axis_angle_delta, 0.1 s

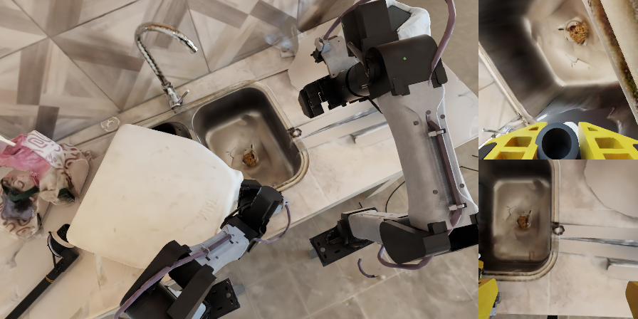R 277 -270 316, 47 2 -88, 0 -100 -2, 94. L 247 -32 36, 74 -18 -65, -52 46 -72, 20. Camera 5 -7 845, 38 -4 -92, -40 -91 -13

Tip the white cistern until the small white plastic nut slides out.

right position: 0.0 0.0 0.0; rotation: -0.26 -0.83 0.49 0.1
left position: -0.2 0.0 0.1; rotation: 0.74 -0.21 -0.64 4.6; gripper: 0.0
